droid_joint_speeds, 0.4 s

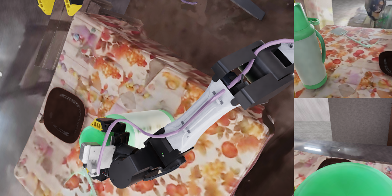R joints 161 122 109 16 51 -1, -516 87 163, -34 94 4, 94 34 -3, 92. L joints 120 75 70 -36 -80 -40, -280 391 148, -92 -37 -12, -38 93 -1, 94. Camera -107 -298 711, -33 46 -83, 43 -71 -56

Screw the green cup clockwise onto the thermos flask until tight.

[0.00, -0.01, -0.01, 0.00, -0.01, 0.00, 0.09, 0.00, 0.00, 0.00, 0.00, 0.00, 0.00, 0.00]
